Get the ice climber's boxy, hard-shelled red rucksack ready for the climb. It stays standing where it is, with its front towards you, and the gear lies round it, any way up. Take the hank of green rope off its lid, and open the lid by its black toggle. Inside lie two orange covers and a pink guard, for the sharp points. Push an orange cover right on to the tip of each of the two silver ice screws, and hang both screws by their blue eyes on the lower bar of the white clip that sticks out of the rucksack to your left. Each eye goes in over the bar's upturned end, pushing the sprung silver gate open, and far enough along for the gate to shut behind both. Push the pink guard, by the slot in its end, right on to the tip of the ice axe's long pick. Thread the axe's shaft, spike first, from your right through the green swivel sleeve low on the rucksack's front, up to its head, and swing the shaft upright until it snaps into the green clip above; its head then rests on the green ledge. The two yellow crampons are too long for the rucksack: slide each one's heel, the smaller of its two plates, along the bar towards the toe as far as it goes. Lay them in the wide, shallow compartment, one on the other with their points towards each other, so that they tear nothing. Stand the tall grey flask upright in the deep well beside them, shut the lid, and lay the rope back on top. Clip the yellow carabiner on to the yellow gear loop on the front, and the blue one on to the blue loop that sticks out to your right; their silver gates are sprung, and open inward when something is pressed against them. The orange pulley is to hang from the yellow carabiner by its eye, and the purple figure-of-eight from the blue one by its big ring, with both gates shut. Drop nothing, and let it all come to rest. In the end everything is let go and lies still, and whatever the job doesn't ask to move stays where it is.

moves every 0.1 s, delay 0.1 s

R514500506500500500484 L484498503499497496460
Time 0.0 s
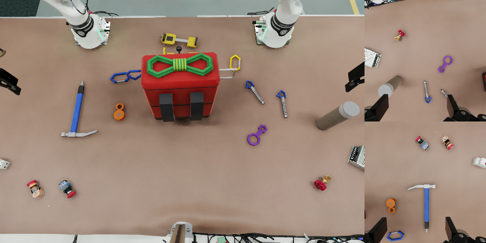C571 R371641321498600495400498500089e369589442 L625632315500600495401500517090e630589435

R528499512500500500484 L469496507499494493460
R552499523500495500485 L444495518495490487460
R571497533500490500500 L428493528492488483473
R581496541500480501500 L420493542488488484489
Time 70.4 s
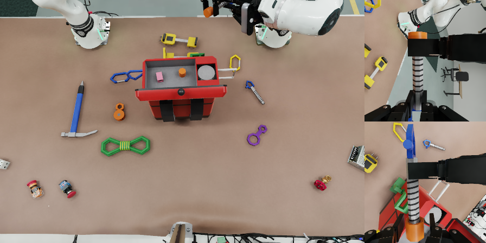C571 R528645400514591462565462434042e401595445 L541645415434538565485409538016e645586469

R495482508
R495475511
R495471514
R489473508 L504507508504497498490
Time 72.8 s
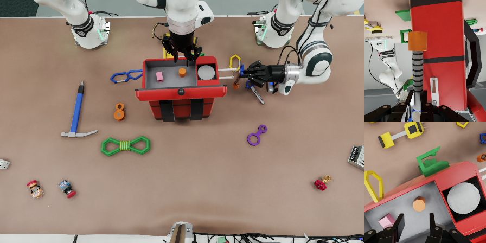C571 R502668367500600500593500463042e398603425 L562704372400501500500495400016e625595424

L493509488505499501490
R500501498 L498505498
R500501498 L501503503
R500501498 L501502504
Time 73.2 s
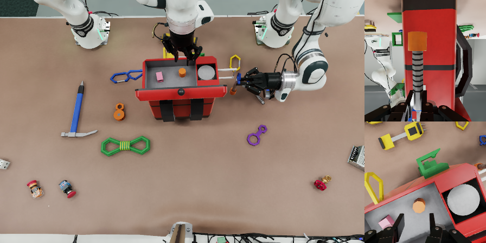C571 R502668367500600500593500463042e398603425 L560705368400500500500498400016e622598419

R500501498 L501502504
L501502504
L501502504
L500502504
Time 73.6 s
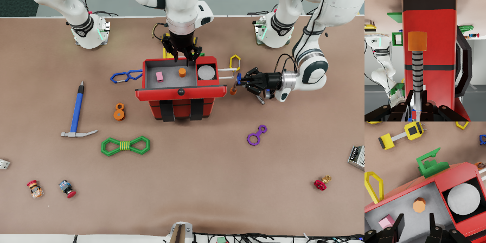C571 R502668367500600500593500463042e398603425 L560705368400500499501499400016e622598419

L500502503
hold
hold
hold
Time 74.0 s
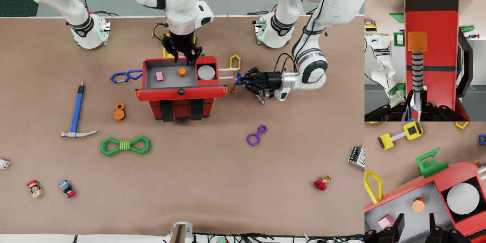C571 R502668367500600500593500463042e398603425 L560706369400500499501500400016e622598419

hold
L496500500
L492501500
L489501500499500499490
L488502500
L490503500
L491504500
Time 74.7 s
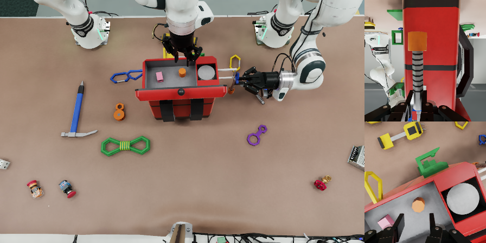C571 R503668367500600500593500463042e398603425 L557705369400498498501500400016e622598419

L491504500499500497490
L490504500499500497490
L489503501499500497490
L491503501499500497490
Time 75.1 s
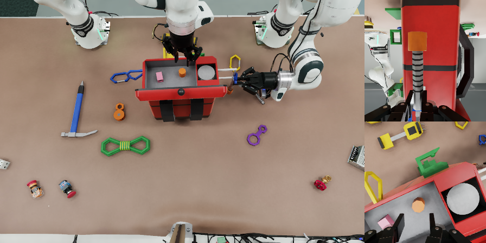C571 R503668367500600500593500463042e398603425 L556705368400498498502500400016e621598419

L494503502499500497490
L496503502499500497490
L497503502499500497490
L497502502499500497490
